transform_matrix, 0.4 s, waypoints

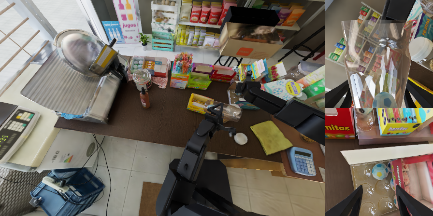R 618 -161 99, 45 -35 -82, -27 -93 25, 53. L 394 98 239, 76 -65 3, -31 -39 -87, 71. Camera 154 397 755, 43 -1 -90, 1 -100 2
right matrix: 0.853 -0.268 0.448 0.618 -0.106 -0.929 -0.354 -0.161 0.512 0.254 -0.821 0.099; gripper: 0.053
left matrix: -0.573 -0.305 0.760 0.394 -0.652 -0.391 -0.649 0.098 0.496 -0.868 0.025 0.239; gripper: 0.071

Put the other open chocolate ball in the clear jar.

right matrix: 0.853 -0.271 0.446 0.642 -0.110 -0.929 -0.354 -0.185 0.510 0.253 -0.822 0.030; gripper: 0.054
left matrix: -0.573 -0.304 0.761 0.395 -0.653 -0.392 -0.648 0.098 0.496 -0.868 0.026 0.239; gripper: 0.030
